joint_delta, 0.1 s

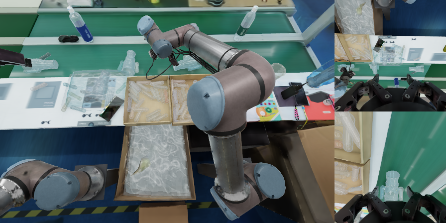R joints 114 -45 66 -107 -121 100, 685 -89 85, 14 -51 -85, 96 27 0, 87. L joints 72 -126 111 -102 -81 -16, 374 442 423, 48 0 -88, 0 100 0, 88. Camera 77 0 755, 36 -3 -93, -4 -100 2

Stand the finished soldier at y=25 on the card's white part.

R494506516474500493501 L500500500500500500501
